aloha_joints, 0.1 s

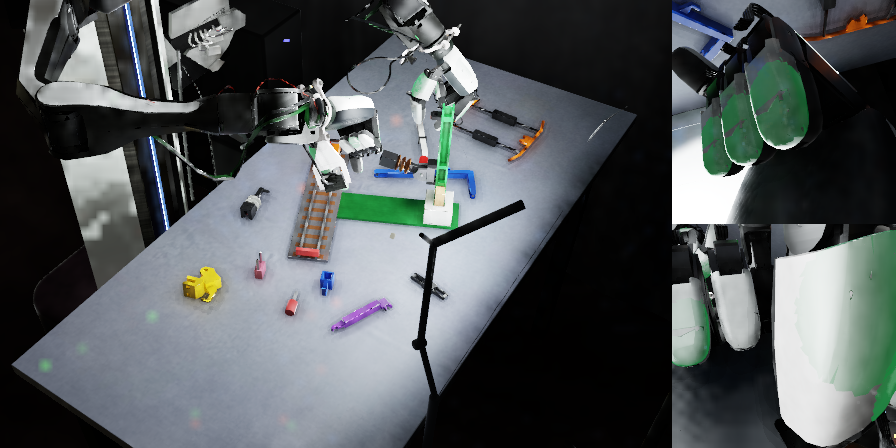R joints 1 -74 76 -127 52 17, 460 -27 185, -6 -2 -100, 3 -100 2, 31, tips 34 100 73, 35 44 78, 22 75 8, 38 73 -4, 53 71 -16. L joints 19 -49 66 38 45 -30, 453 270 105, 11 -70 -71, 72 54 -43, 26, tips 27 -99 79, 26 -47 80, 19 -74 16, 36 -73 4, 52 -73 -7. Camera 999 -866 1044, -40 59 -70, 83 56 0
[0.340, -0.852, 1.151, 0.668, 0.778, -0.517, 0.27, 0.027, -0.099, 0.079, 0.026, -0.047, 0.080, 0.019, -0.074, 0.016, 0.036, -0.073, 0.004, 0.052, -0.073, -0.007, 0.020, -1.295, 1.334, -2.220, 0.899, 0.299, 0.33, 0.034, 0.100, 0.073, 0.035, 0.044, 0.078, 0.022, 0.075, 0.008, 0.038, 0.073, -0.004, 0.053, 0.071, -0.016]

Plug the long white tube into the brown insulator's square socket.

[0.475, -0.787, 1.037, 0.892, 0.796, -0.729, 0.34, 0.027, -0.098, 0.078, 0.026, -0.047, 0.080, 0.019, -0.074, 0.016, 0.036, -0.073, 0.004, 0.052, -0.073, -0.007, -0.038, -1.143, 1.214, -2.181, 0.784, 0.282, 0.39, 0.034, 0.100, 0.073, 0.035, 0.045, 0.078, 0.022, 0.075, 0.008, 0.038, 0.073, -0.004, 0.053, 0.071, -0.016]
